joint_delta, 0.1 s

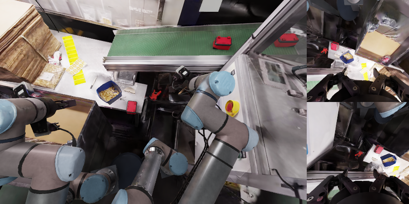R joints 44 -127 110 -94 -69 -42, 372 -282 426, 49 0 -87, -1 100 0, 88. L joints 71 -127 111 -103 -82 -15, 377 281 430, 50 -1 -87, 1 100 0, 88. Camera 80 2 980, 38 -21 -90, -24 -96 12

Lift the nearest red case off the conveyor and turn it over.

R504519480504483526500
